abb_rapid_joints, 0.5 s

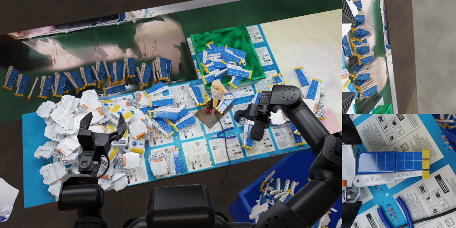R joints -72 -59 84 -71 30 -49 65, 479 -359 11, 8 -3 -100, 37 93 0, 95. L joints 8 8 13 -156 12 70 -10, 479 232 239, 95 -14 -29, -14 -99 1, 108. Camera 9 8 1262, 40 -1 -92, -6 -100 -1
T_ROB_R: MoveAbsJ [-71.7,-59.0,84.5,-71.4,29.6,-48.8,64.6], vmax, fine, tool0;
T_ROB_R: g_MoveTo 95.3;
T_ROB_L: MoveAbsJ [7.5,7.6,12.9,-156.2,12.0,70.1,-9.7], vmax, fine, tool0;
T_ROB_L: g_MoveTo 107.8;

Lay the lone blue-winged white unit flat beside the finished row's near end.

T_ROB_R: MoveAbsJ [-71.4,-58.6,84.6,-70.5,30.3,-49.0,63.7], vmax, fine, tool0;
T_ROB_R: g_MoveTo 54.1;
